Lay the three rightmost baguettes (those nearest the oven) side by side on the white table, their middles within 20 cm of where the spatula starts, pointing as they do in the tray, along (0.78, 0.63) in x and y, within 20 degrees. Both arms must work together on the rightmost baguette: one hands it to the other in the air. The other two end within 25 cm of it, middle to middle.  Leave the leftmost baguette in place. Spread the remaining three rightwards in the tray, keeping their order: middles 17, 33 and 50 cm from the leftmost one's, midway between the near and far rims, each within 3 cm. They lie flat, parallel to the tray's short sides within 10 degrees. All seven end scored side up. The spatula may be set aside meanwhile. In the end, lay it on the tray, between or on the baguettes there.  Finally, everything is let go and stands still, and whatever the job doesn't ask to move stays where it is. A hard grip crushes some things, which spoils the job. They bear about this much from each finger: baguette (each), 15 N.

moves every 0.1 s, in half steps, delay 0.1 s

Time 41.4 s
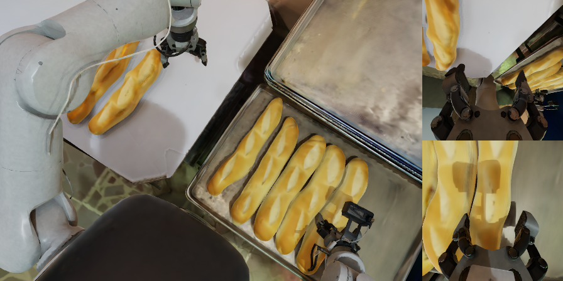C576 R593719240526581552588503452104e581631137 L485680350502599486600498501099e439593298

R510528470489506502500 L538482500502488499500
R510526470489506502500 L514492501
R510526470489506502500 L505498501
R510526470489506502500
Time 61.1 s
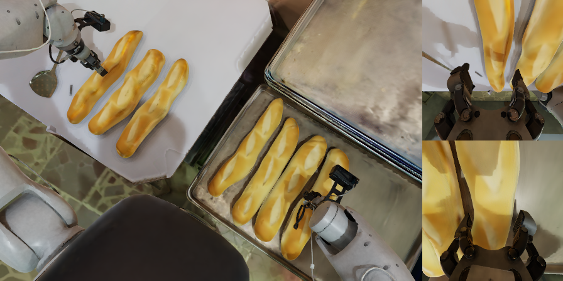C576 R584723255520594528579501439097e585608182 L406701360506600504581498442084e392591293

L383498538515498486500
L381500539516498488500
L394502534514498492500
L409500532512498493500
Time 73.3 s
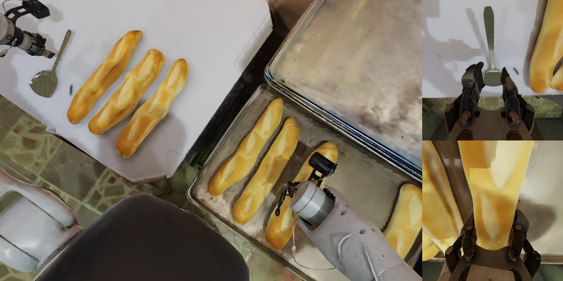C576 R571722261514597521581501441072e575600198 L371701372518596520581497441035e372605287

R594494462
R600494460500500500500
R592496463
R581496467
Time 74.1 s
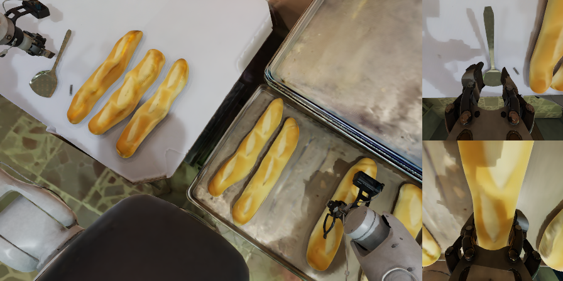C576 R599722248514597521582501442072e580600184 L371701372518596520581497441035e372605287

R505500501
hold
hold
hold
R501498502502498499514
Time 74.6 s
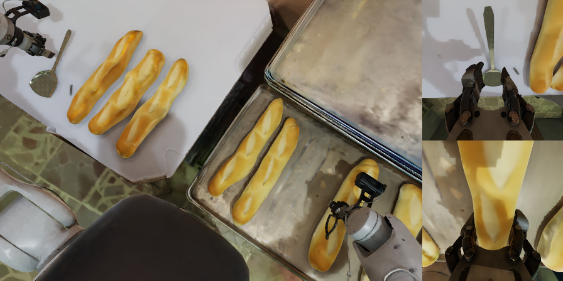C576 R600722248514597521582501442072e580600184 L371701372518596520581497441035e372605287

R499498503502498499514
R498498501500500500510
hold
hold
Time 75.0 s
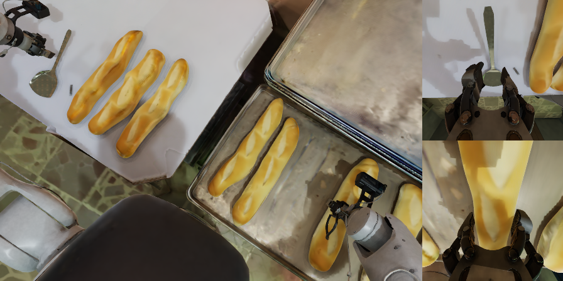C576 R600722248514597522582501443085e580600183 L371701372518596520581497441035e372605287

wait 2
R500492500
R500484500
R500468500
R502456499
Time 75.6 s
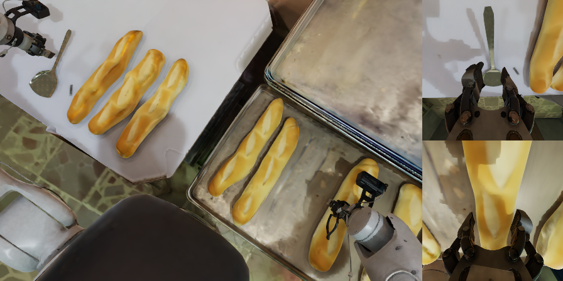C576 R599720248514597522582501443085e579598182 L371701372518596520581497441034e372605287

R492440507
R481432511
R456438524
R437448536e485480498
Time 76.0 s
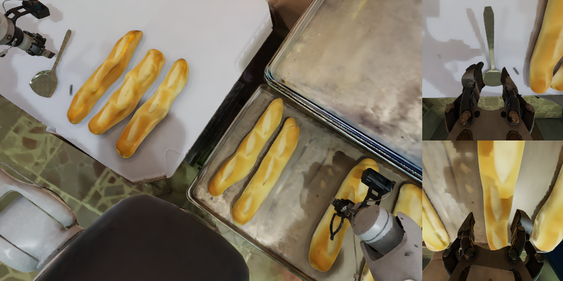C576 R596708249514597521581501442085e576593180 L371701372518596520581497441034e372605287

R412466544e489490516
R396480552
R388496554500494500500
R385506553500492500500
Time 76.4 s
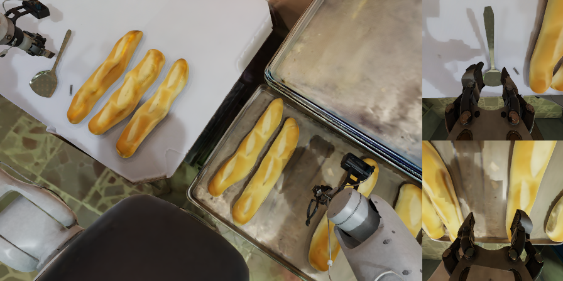C576 R576702260514596522581501442085e572590186 L371701372518596520581497441034e372605287

R384510552
R384510552
R399508545
R413508541
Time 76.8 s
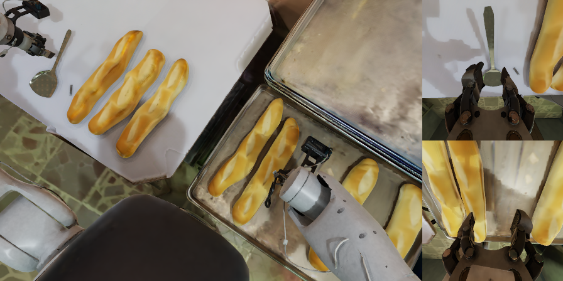C576 R557703269514597522582501443085e569591197 L371701372518596520581497441034e372605287

R440506529e457490549
R459504520e456482536
R487500510
R498500504
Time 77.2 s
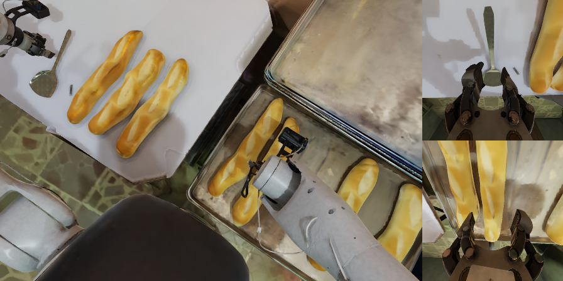C576 R545704274513597522583501444085e562590206 L371701372518596520581497441034e372605288

hold
hold
R503510505500498500500 L501508502
R507518508 L503516505
R511536507 L506532510
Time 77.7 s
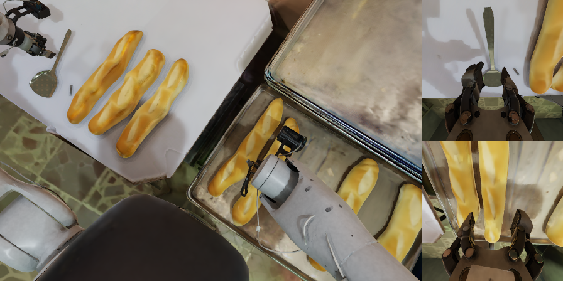C576 R545704275513597522584501445085e561590208 L371701373518596520581497441034e371607288

R512550509e491516531 L509544515
R509554506e489518532 L507552512500502500500
R508548502 L505552509
R504540500 L502548503e492540507
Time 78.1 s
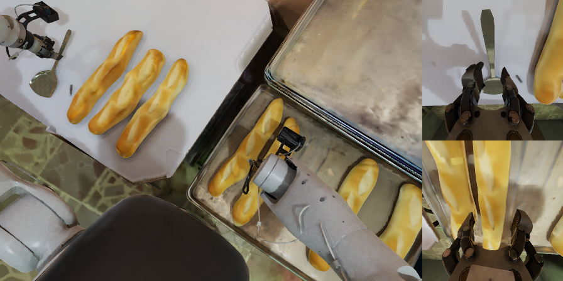C576 R547714277513597523584501445085e561594213 L373711375518596520580497441034e371614291

R503536498 L500542500e493534504
R503532498 L500532500
R504530495 L500526500
R504524495 L497518499
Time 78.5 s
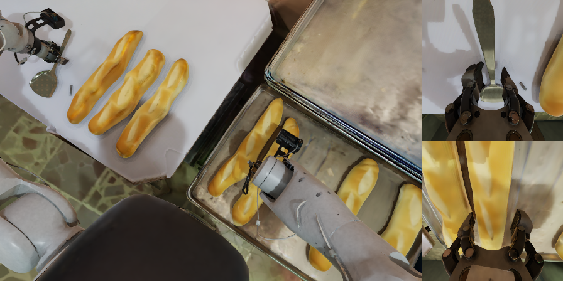C576 R548720277513597522584501445085e562598216 L373718376518596520580497441034e371619292

R503522498 L496512498
R502518496 L497506499
R504514495
R502508496
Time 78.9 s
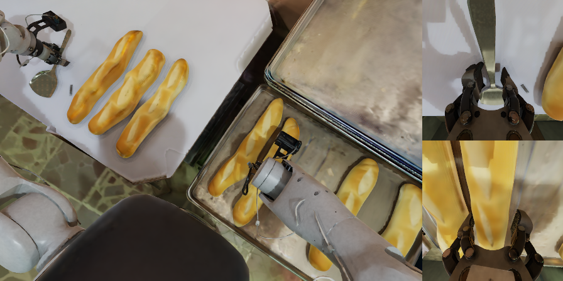C576 R548723277513597522584501445085e562600217 L373720376518596520580497441034e371620293

R503504498
R503504498
R503502498
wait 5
R500502500500498500495 L500500500500500500495
R500500500500498500495 L500500500500500500495
R500500500500500500490 L500500500500500500490
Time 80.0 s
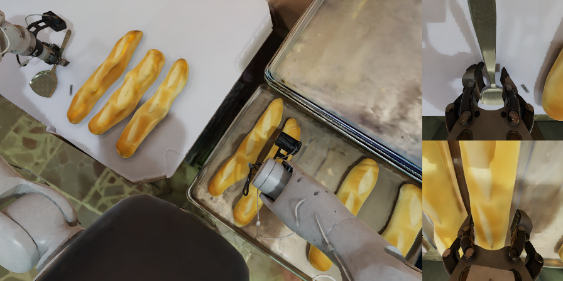C576 R548724276513597522584501446083e562600218 L373720376518596520580497441032e371620293

R500500500500500500490 L500500500500500500490
R500500500500500500490 L500500500500500500490
R500500500500500500490 L500500500500500500490
R500500500500500500490 L500500500500500500490
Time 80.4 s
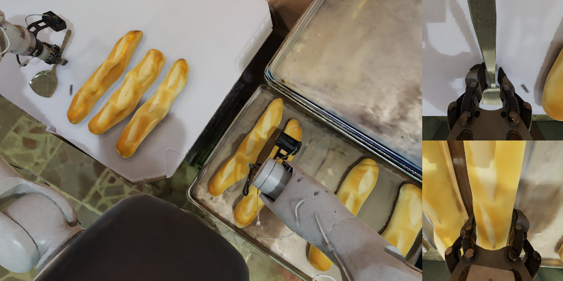C576 R548724276513597522584501446072e562600218 L373720376518596520580497441019e371620293

R500500500500500500490 L500500500500500500491
R500500500500500500490 L500500500500500500492
R500500500500500500490 L500500500500500500495
R500500500500500500495 L500500500500500500495
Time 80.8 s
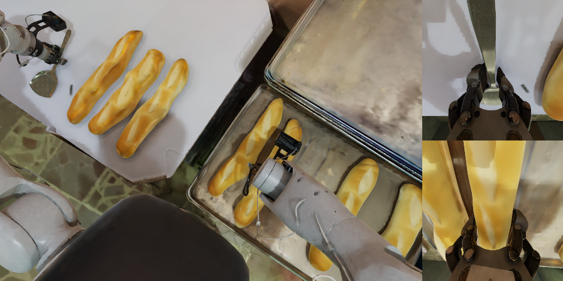C576 R548724276513597522584501446069e562600218 L373720376518596520580497441015e371620293

R500500500500500500495 L500500500500500500505
R504496500500500500495 L500490500
R508494498500500500505 L500482500
R530490491 L503462501
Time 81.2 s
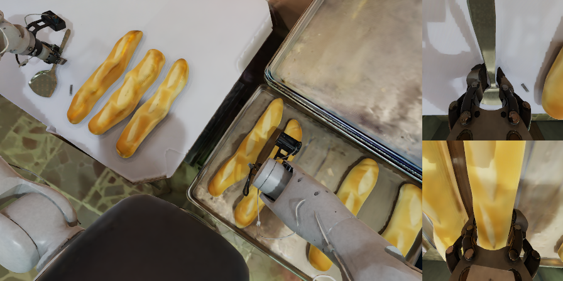C576 R549723276513597522584501445069e563600217 L373719376518596520581497441015e371619292

R547486488503502501500 L503448501
R570490481 L510432501
R580494477500504500500 L515422498
R567500480 L531426486
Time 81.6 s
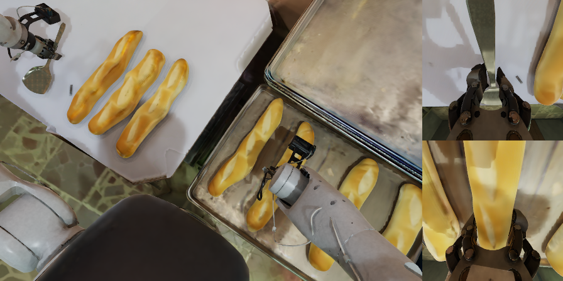C576 R559722272513597522584501445069e566598212 L374708375518596519580497441015e370613289

R550500490 L545436475
R527500495 L574456460e500442465
R516500500e512506488 L590470452e503448466
R504498502e509506492 L612482449
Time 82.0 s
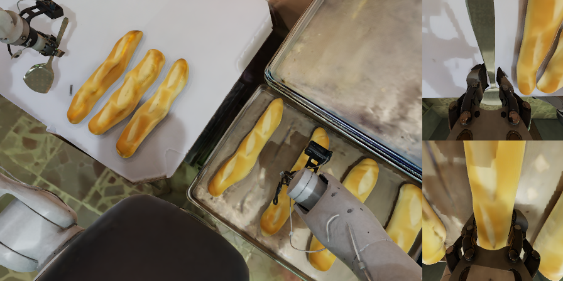C576 R568723270514597521583500444069e568598209 L385698369517596520581498441015e370602284

L615488454
R498498504 L620494455
R498498504 L619494458
R498498504 L622496459
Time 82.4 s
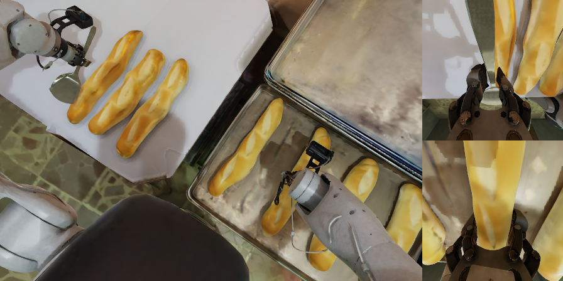C576 R569723270514597521583501444069e569599208 L411696359518596520581497442015e373596282

R498498504 L621500457500506500500e508508516
L620500455499506498500e512514523
L621500457
L605502462
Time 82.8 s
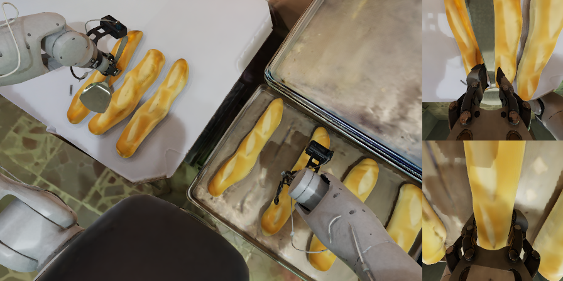C576 R569723270514597522583501444069e569599208 L432695352518596521581497441015e376596285

L590502467
L562502474
L541502482
L518502491
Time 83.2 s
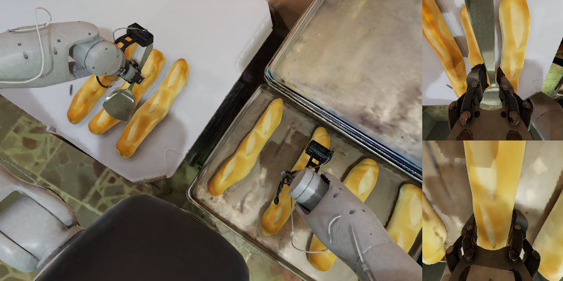C576 R569723270514597522583501444069e569599208 L448696347519596520580496440015e382595290

L507500496
hold
hold
R500500500500502500514
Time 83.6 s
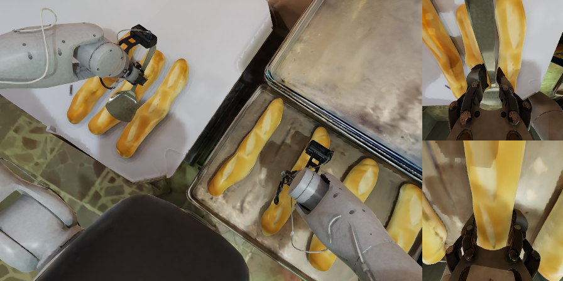C576 R569723270514597522583501444069e569599208 L449696346519596520580497440015e383595290

R500500500500502500514
R500500500500500500510
hold
hold
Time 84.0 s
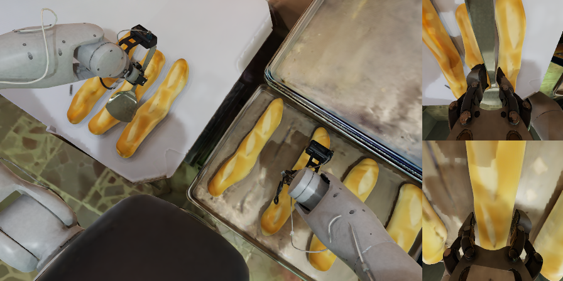C576 R569723270514597522582501443082e569599208 L450696346519596520580497440015e383595290

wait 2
R499492498
R499484498
R502464499 L512500493
R503450498 L524500485
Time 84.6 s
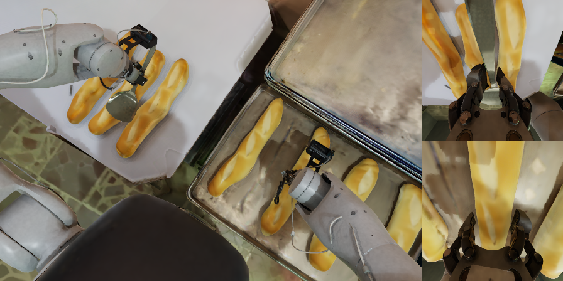C576 R568720270513597522583501444082e569597206 L450696346519596520580497440015e384595291

R514436492 L549500465
R522428482 L570500453
R542428465503502498500 L593500437
R555434452e509470408 L604502428
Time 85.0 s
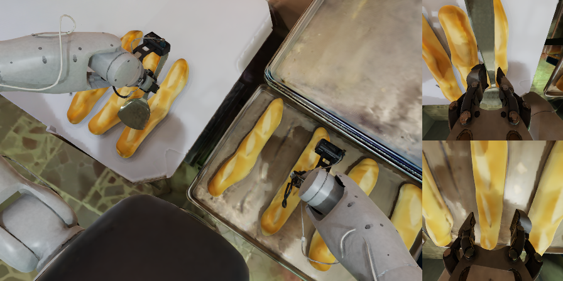C576 R571708267513597522583501444082e568590197 L461695339519596520581497441015e390593293

R569444432507502496500e515480390 L609502422
R574452422511502495500 L610502424
R574462413513502494500 L610502424500506500500
R575466412515502491500 L609502425e593506518
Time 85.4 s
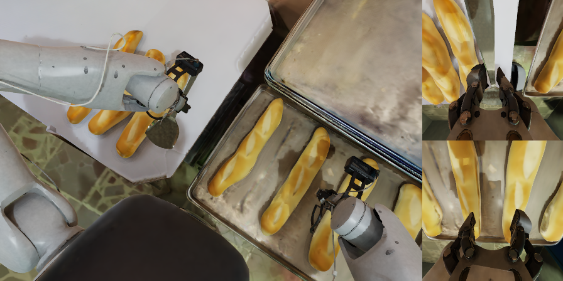C576 R585698253517595527583501444082e569586176 L483695324519596520580497441015e406591298

R574470410517502490500 L610502426
R573470411518504491500e480518367 L612502427
R563474422516504492500e476520388 L612502427
R550478437515502493500 L612500427e615492470
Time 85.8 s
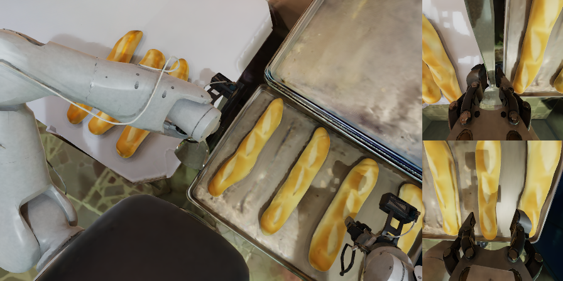C576 R601692236524590537583501444082e566586153 L505695309519596520580497440015e427592299

R539484456510502494500 L611500425501502497500e616486453
R528488469507502496500 L611498433
R512492486 L604504437
R506496494 L600512434e596512442
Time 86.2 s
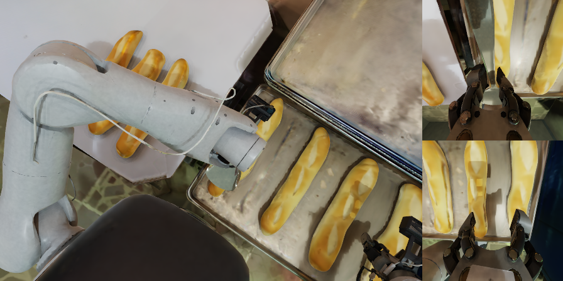C576 R608689228527586543583502444082e562587143 L528696294520596520579497439015e449592292

L583526445e586512438
L569534460
L547550476
L531562481e545534475
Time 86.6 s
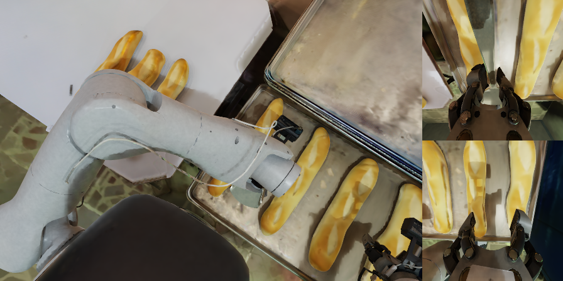C576 R608689227527586543583502444082e561587142 L544701283520596520579496439015e466597282

L514564492e534530479
L504560502
L500552504
L501546502
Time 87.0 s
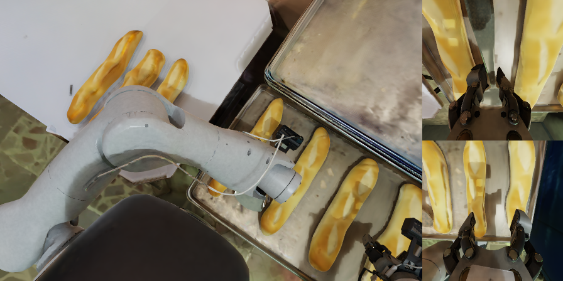C576 R608689227527586543583502444082e561587142 L546715281520596520579497439015e473605279

L501532502
L499522503
L502512503
L502508503
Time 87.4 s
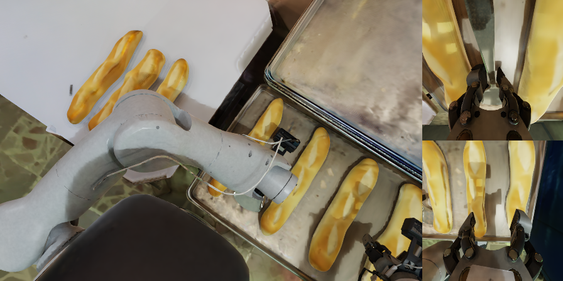C576 R608689227527586543583502444082e561587142 L546720281520596520579497439015e474608280

L502504503
L500502504
L502500503
L502500503
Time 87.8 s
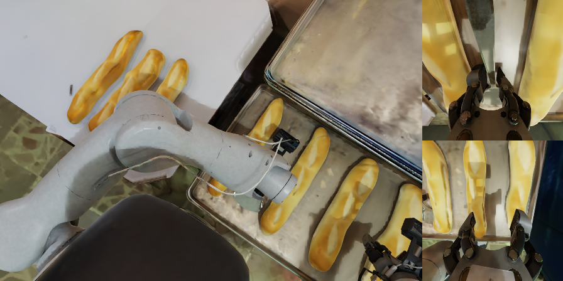C576 R608689227527586543583502444082e561587142 L546720281520596520579496439015e475609280

L502500503
L500500504
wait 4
L500500500499502498520
L500498500499502498520
L498500501500500500514
hold
